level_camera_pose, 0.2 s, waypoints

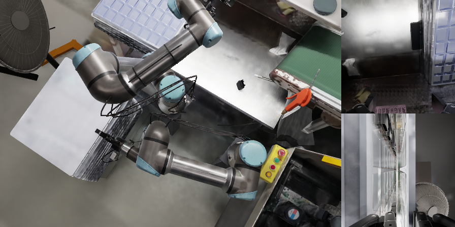R -401 1576 274, -85 9 52, -9 -100 2, 25. L 204 1041 752, 31 87 39, -78 -1 63, 88. Camera 1478, 0 97 23, 100 0 0
R400894318415509552491400502025 L551760438531587539422499563088

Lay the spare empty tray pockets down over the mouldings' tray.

R401895317415510552490401503000
